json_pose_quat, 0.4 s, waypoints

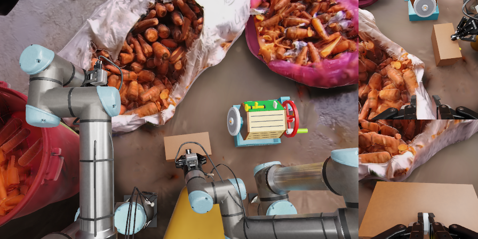R 258 59 145, 63 8 -77, 14 -99 1, 9. L 431 344 408, 0 -35 -94, -100 0 0, 28. Camera 136 112 1256, 24 -1 -97, -2 -100 1
{"right": {"position": [0.258, 0.059, 0.145], "rotation": [0.020, -0.939, -0.067, -0.335], "gripper": 0.009}, "left": {"position": [0.431, 0.344, 0.408], "rotation": [0.124, 0.696, -0.695, 0.127], "gripper": 0.028}}

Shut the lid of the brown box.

{"right": {"rotation": [0.021, -0.939, -0.067, -0.336], "gripper": 0.004}}
